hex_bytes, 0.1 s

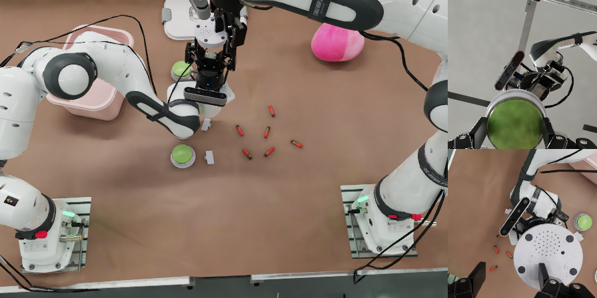R -2 716 588, -6 99 -9, -41 6 91, 65. L -37 753 616, 5 -100 1, 98 5 -17, 66. Camera 1195, -1 92 39, 100 1 0

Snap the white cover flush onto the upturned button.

8028027F58008008003C280080081A80F80A7FDAC6
